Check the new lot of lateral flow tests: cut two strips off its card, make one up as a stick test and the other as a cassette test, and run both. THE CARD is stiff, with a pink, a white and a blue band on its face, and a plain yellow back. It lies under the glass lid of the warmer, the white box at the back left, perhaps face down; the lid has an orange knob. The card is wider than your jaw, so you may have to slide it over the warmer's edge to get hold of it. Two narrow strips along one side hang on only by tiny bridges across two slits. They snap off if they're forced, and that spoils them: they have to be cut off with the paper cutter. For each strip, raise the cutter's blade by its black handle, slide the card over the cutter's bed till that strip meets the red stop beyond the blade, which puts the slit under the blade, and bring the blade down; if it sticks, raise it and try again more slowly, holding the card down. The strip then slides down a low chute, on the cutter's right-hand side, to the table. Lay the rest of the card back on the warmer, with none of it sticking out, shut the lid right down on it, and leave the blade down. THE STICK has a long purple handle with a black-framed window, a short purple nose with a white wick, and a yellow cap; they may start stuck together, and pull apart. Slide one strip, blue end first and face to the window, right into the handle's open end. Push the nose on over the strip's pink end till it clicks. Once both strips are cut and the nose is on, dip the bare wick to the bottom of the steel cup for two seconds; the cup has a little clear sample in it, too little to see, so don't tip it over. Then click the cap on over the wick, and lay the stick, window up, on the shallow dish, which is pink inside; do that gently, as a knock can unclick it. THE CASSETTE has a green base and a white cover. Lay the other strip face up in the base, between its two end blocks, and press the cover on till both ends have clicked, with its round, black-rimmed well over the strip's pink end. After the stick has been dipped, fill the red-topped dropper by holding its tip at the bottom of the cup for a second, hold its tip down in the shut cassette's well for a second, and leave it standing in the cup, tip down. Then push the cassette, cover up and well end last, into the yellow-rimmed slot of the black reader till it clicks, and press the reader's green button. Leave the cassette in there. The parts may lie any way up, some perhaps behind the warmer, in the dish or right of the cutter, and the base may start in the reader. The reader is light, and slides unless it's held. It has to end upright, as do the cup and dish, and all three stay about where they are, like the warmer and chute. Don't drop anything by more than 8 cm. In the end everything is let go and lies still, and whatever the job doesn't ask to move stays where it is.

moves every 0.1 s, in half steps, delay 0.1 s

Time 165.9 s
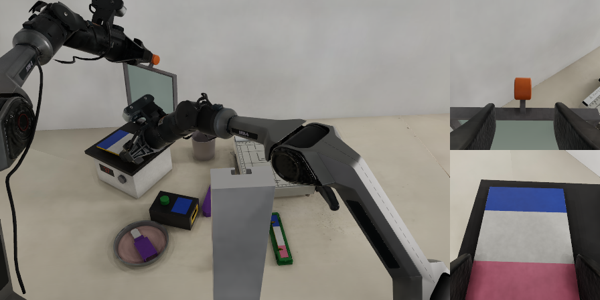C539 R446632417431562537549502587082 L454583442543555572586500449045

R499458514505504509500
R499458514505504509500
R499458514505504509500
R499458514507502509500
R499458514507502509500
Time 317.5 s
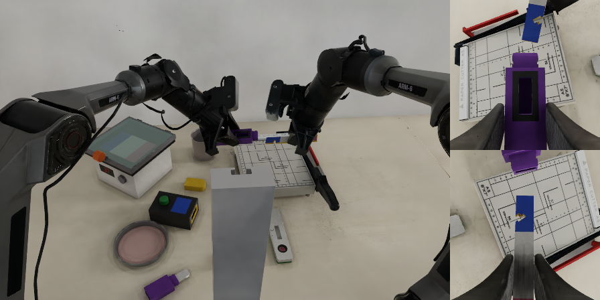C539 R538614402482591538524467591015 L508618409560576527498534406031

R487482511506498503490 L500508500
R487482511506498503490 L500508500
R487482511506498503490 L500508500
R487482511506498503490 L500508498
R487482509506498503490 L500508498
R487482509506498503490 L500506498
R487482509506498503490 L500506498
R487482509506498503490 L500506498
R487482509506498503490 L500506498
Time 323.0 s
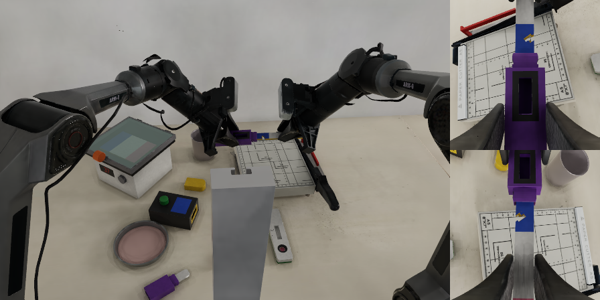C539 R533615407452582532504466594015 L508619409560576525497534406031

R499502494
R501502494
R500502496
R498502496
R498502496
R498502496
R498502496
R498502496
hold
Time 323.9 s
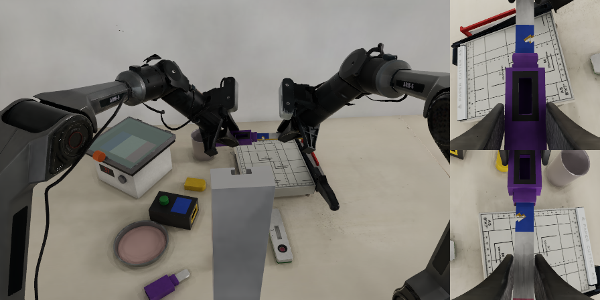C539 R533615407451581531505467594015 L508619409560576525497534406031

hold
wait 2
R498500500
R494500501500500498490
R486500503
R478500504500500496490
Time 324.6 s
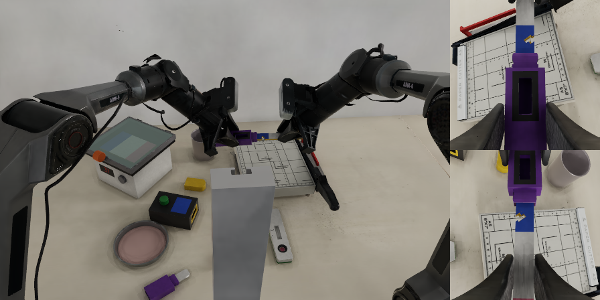C539 R533615407451581531505467594015 L508619409560576525497534406031

R470500503
R467500505
R467500505
R468500503
R474498504
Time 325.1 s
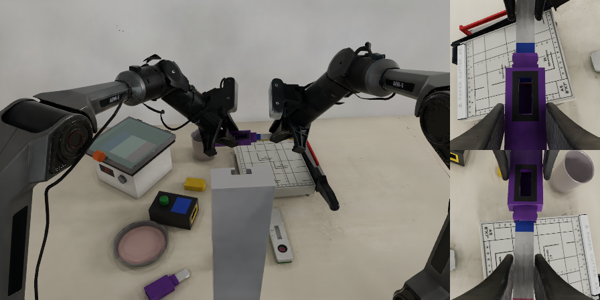C539 R528616407452582530504468595015 L507619409559576525497534406031

R478498502
R484498503 L504498498
R488498501 L504498498
R490498501
R490498501
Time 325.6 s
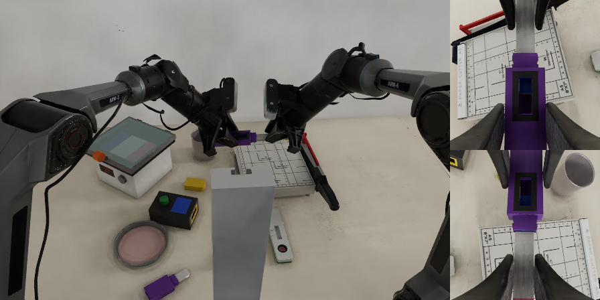C539 R526616407452583530504468595015 L507619409559576525497534406031

R490498501
R492496501
R492496501
R492496501
R492496501
R492498501
R492498501
R494498501
R496496502
R496496502
R496496502
R496498502
R496498502
R496498502
R498498502
R498498502
R498498502
R498498502
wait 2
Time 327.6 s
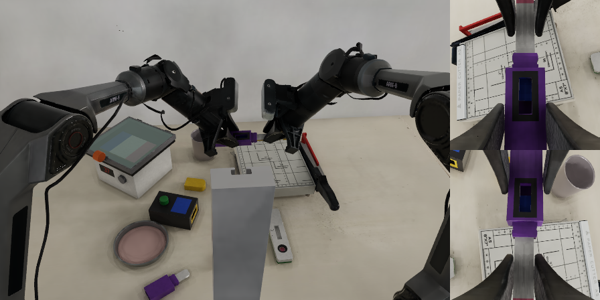C539 R525616407452583530504468595015 L508619409560576525497534406031

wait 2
R500498502500500500514
R500498502500500500514
R502498500500500500511
R504504498 L496500504
R506504499 L491502505
R506504499 L491502505
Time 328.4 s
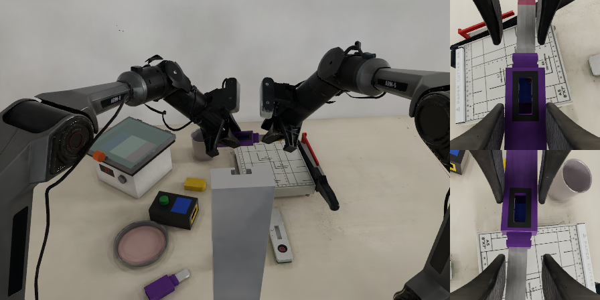C539 R524615407452582531504467594028 L509619408560576525496534406031

R506504499 L491502505
R506504499 L491500505
R506504499 L491502505
R506504499 L494502503
R506504499 L494500503
R514504497 L494502503
R526502496 L494500503
R551500493 L494500503
R569496488 L494502503
R578494485 L494502503
R578494485 L494500503
R561504489 L494500503
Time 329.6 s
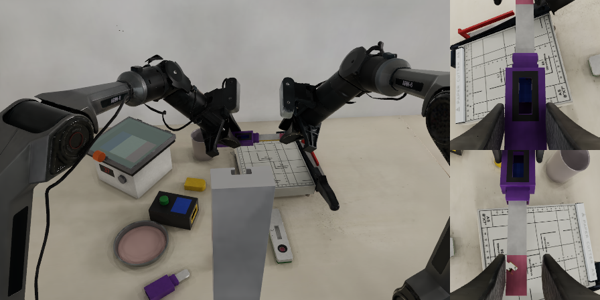C539 R536615407453582531505467594028 L509619408560576525496534406031

R545512492 L494502503
R525514494 L494502503
R515512493 L494500503
R507508495 L494502503
R505506494 L494500503
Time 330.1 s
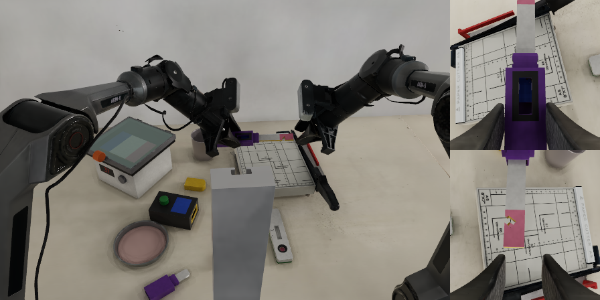C539 R543616407453582532505466594028 L509619408560576525496534406031

R503506494 L494500503
R503506494 L493502505
R503506494 L493502505
R503506494 L494500503
R503506494 L494500503
R501506494 L494502503
R501504494 L494502503
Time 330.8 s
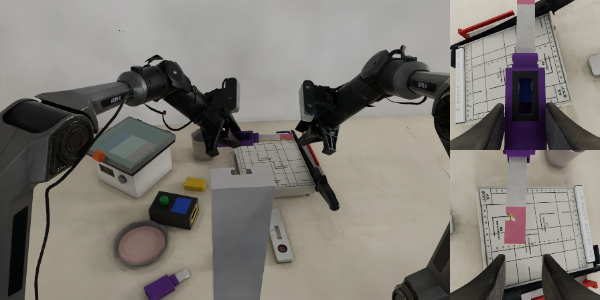C539 R544617407452582532504466594028 L509619408560576525496534406031

R500502496 L493500505
L493502505
L494500503
L494500503
L494502503
L494502503
L494500503
L493500505
L493500505
L494500503
L494502503
L494502503
L494500503
L493502505
L493502505
L494500503
R500500500500500498492 L494500503
R500500500500500498492 L494502503
R500500500500500500485 L493502505
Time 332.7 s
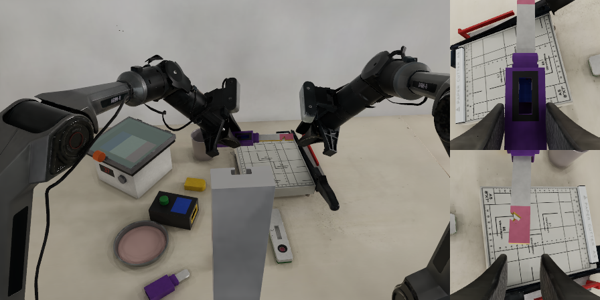C539 R544617407452582531504467594021 L509619408560576525496534406031

R498500500500500498487 L494502503
R498500500500500498490 L494500503
R500500500500500500494 L494502503
L493502505
L491502505
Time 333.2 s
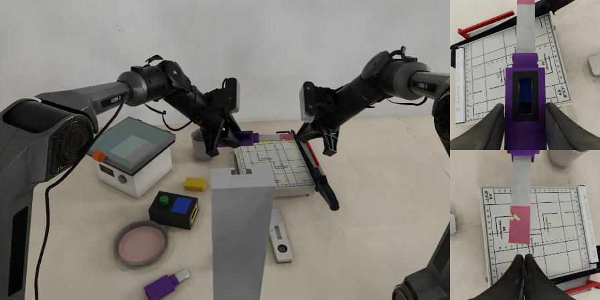C539 R544617407452582531504467594000 L509619408560576525496534406031

L494500503
L494502503
L494500503
L494502503
R492502501 L494502503
R486502503 L494500503
R468504503 L493500505
R453504506 L493500505
R445504509 L494502503
R444502515 L494500503
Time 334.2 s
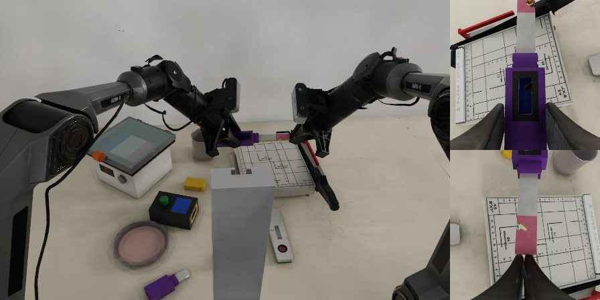C539 R538618406451582529503469595000 L509619408560576525496534406031

R454500516504502498500 L494500503
R463498515506502499500 L493502505
R471498513506502499500 L494502503
R473498514506502499500 L494500503
R483496514 L494500503
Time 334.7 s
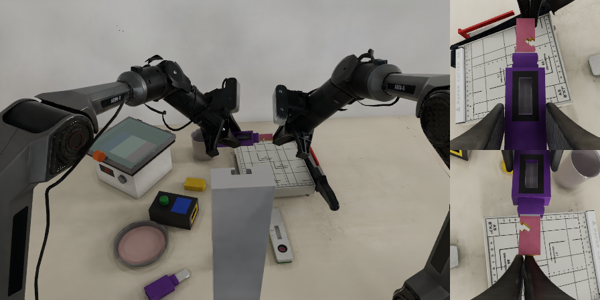C539 R530619406451582529504469595000 L509619408560576525497534406031

R487494511 L496500504
R495492510 L498502502
R499492508
R511490507
R522490506
R522490504
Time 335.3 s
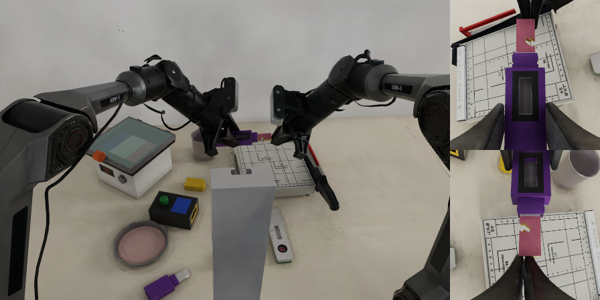C539 R530620407452583530504468595000 L508619409560576525497534406031

R518490502
R510490499
R504490500
R500490500
R500490500
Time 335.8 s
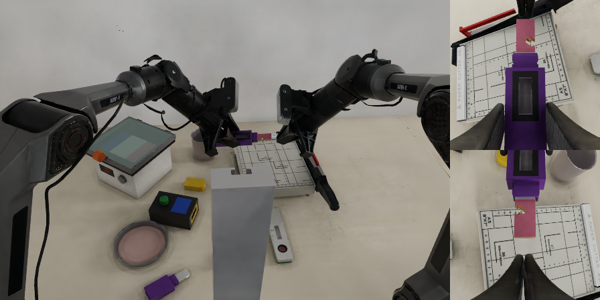C539 R533619408452582530504468594000 L508619409560576525497534406031

R500490500
R500490500
R500492502
R500492502
R500492502
R500492502
R500492500
R500492500
R500494502
R500496502
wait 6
R512488497500500500540
R523478492500500500540
R525458464497502506540
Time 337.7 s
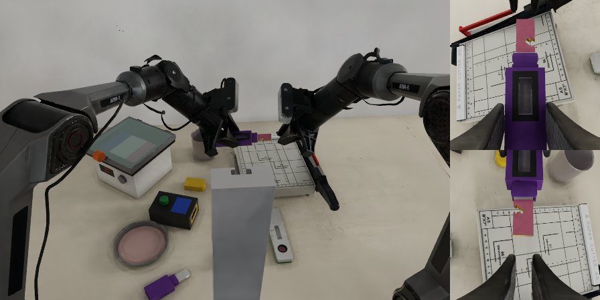C539 R534618407452582531505467594021 L508619409560576525497534406031

R522442438497504512522
R485462404490504519508
R448492383484502525500
R425532379476496520500
R414558384473490514500
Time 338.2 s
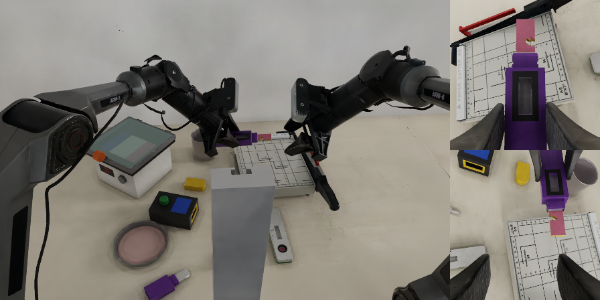C539 R532610391444578528508472596052 L508619409560576525497534406031

R413576400474484504500
R414588410474478496500
R411594418477470486500
R409602419478466482500
R405598421482462478500
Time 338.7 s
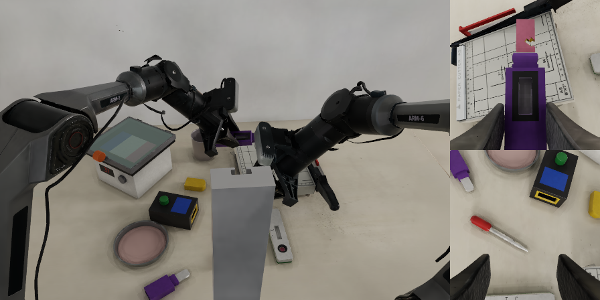C539 R514625370441581504491489599052 L508619409560576525497534406031

R403594423488456479500
R394576426494456481500
R388566426497456486500
R382544425499458492500
R378530423498460498500
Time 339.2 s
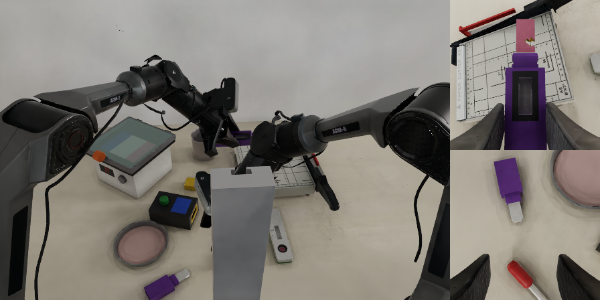C539 R492641354453586481461500592052 L508619409560576525497534406031

R390508430500468502500
R406496433498474504500
R436494450498484504500
R457496464498490502500
R480502478498494500500
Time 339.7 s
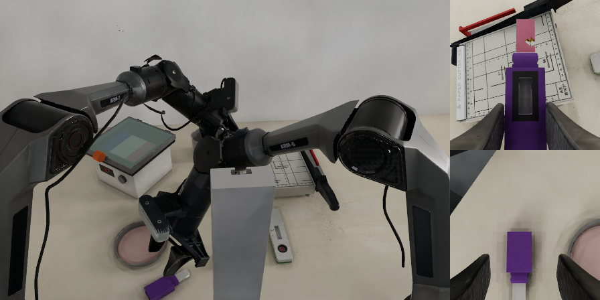C539 R471641342454584472444497583052 L508619409560576525497534406031

R491506487
R497508492
R499508492
R499506492
R499506492
R499506492
R499506492
R499506492
R499506494
R498506496
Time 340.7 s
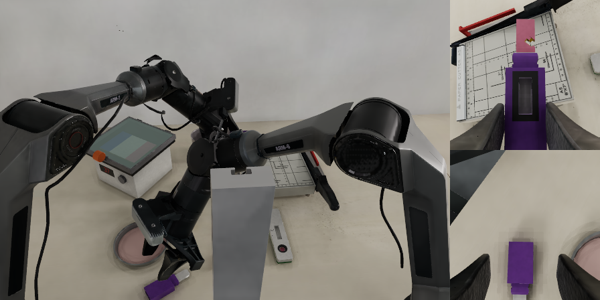C539 R470641340455584470442498582052 L508619409560576525497534406031

hold
hold
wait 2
R500512500
R500524498
R500552498500502498500
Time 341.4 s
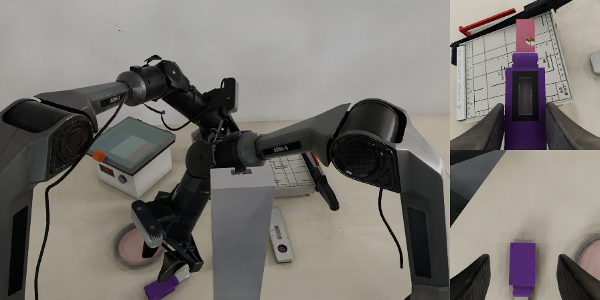C539 R470642340456584470442499582052 L508619409560576525497534406031

R500576496
R502580498502502500500
R502574500
R502552502
R502538502
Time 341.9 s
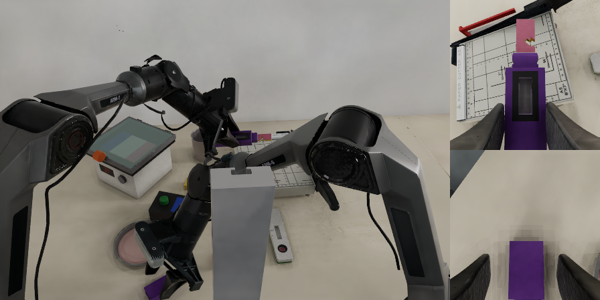C539 R469656339456584470444500583052 L508619409560576525497534406031

R502526502
R504518502
R504512502
R506508503
R506508503
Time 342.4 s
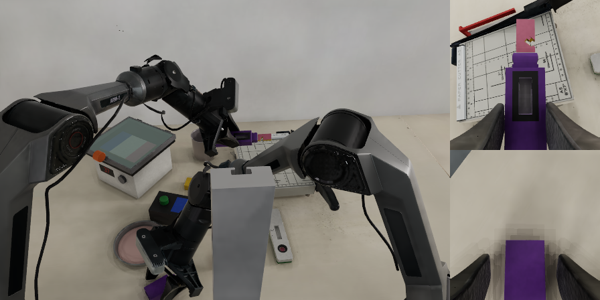C539 R469658339455584470444500583052 L508619409560576525497534406031

R506508503
R506508503
R506506503
R506506503
R504504502
R504504502
R504504502
R504504500
R504504502
R504504502
R504504500
R504504500
R504504502
R504504500
R504504500
R504504502
R504504502
R504504502
R504504502
R504504502
R504502500
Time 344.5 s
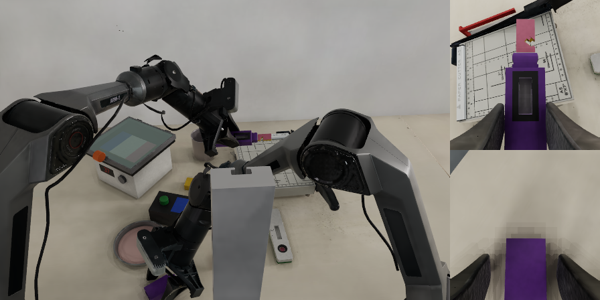C539 R469659339455584470443499582052 L508619409560576525497534406031

hold
R500500500500502500460
R500500502500502500460
R500498502500500500462
R500498500500500500471
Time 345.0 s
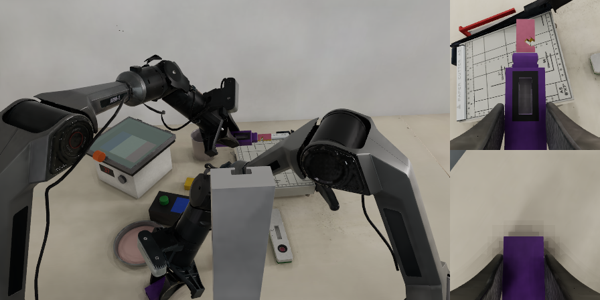C539 R470659339455584471444499583030 L508619409560576525497534406031

R500498500500500500471
R500498500500500500471
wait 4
R500484500
R500468500
R500434500
R500406500
R502420504502500502490
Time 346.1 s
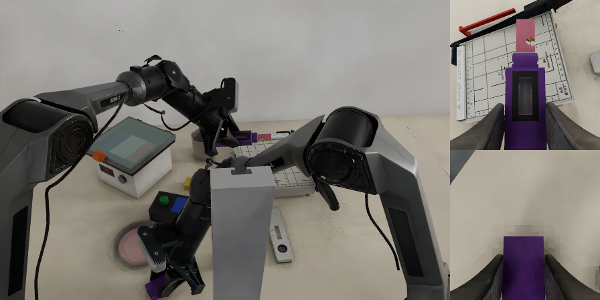C539 R470654339456585471444500583030 L508619409560576525497534406031

R507446507506502503490
R547448536523510510490
R584432566541518516490
R610424592555520519490
R617426607561518518490
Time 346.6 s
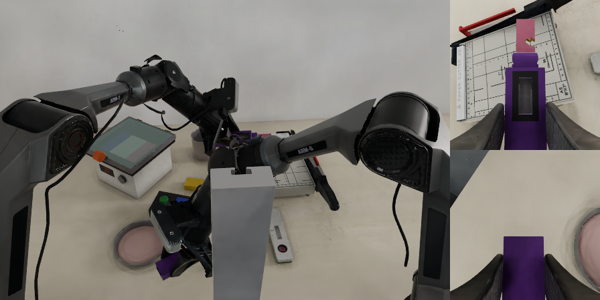C539 R479641343450585483450487585030 L508619409560576525497534406031

R623436609559512509490
R627442610558510503490
R629448610555508495490
R631452610551508491490
R631456610542512484490
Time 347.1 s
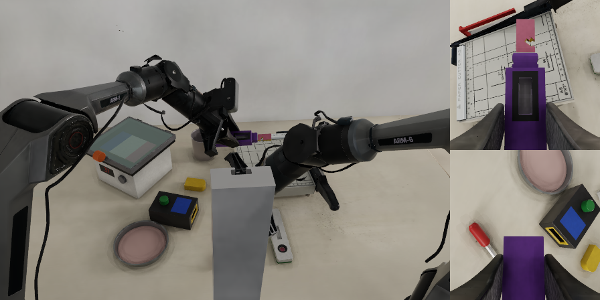C539 R505628365446582520459454579030 L508619409560576525497534406031

R632458612534514479490
R633462610518520480490
R631460608506526482490
R617460609488538497490
R605468608473548510490
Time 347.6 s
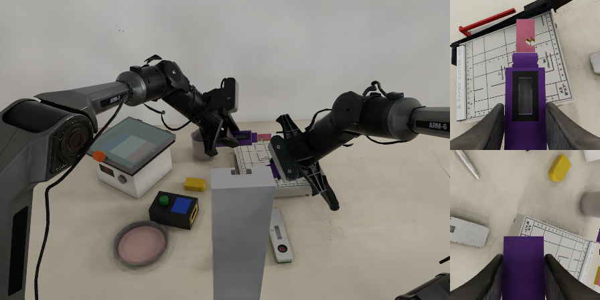C539 R534620390462583540467447578030 L508619409560576525497534406031

R566476594463552527490
R529480581460554541490
R487486557469540537490
R464490539479528528490
R464494521489514515490
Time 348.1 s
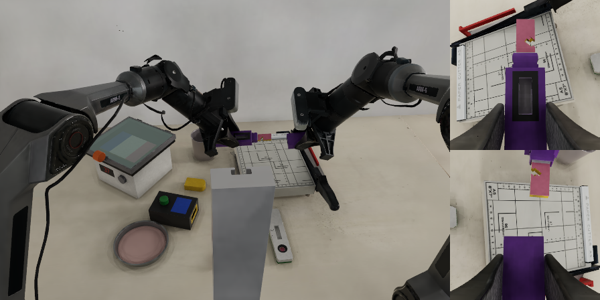C539 R541617405458584534500463593030 L508619409560576525497534406031

R469496509495508510490
R482496504497504506490
R489496505
R493496505
R495494506
